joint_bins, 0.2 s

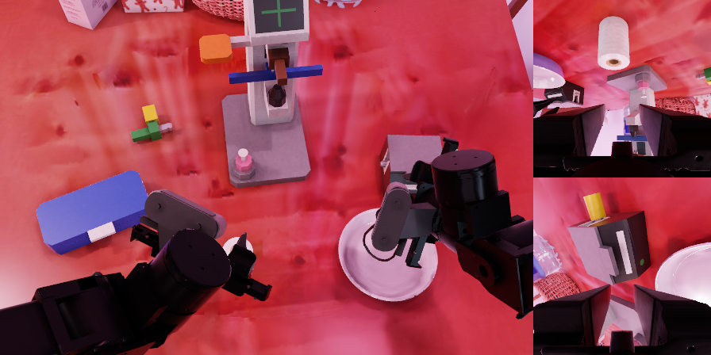R joints 20 79 34 1 5 -62, 339 -192 76, 70 18 -69, -72 23 -66, 26. L joints -59 74 39 -7 -26 -21, 246 54 121, 73 -33 -61, 42 91 2, 41. Camera 0 0 711, 48 1 -88, 2 -100 0

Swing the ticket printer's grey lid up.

130 128 128 128 137 122 75 128 117 122 122 137 132 122
